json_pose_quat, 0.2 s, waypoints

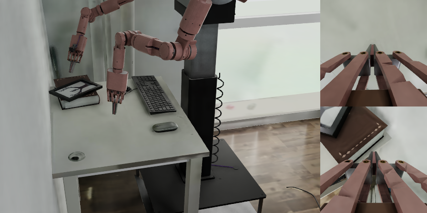R 585 -393 71, 34 46 -82, 79 -61 -1, 0. L 426 114 60, 11 -5 -99, -90 42 -12, 0. Base. Head 0 52. Camera 612 1663 867, -22 -86 -45, -97 24 0
{"right": {"position": [0.585, -0.393, 0.071], "rotation": [0.136, -0.856, -0.422, -0.267], "gripper": 0.000}, "left": {"position": [0.426, 0.114, 0.060], "rotation": [0.035, -0.537, 0.842, -0.050], "gripper": 0.000}, "base": [0.000, 0.000, 0.000], "head": [0.000, 0.901]}

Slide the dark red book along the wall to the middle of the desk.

{"right": {"rotation": [0.137, -0.859, -0.416, -0.265]}, "left": {"position": [0.467, 0.097, 0.052], "rotation": [0.061, -0.637, 0.758, -0.129]}, "head": [0.000, 0.900]}
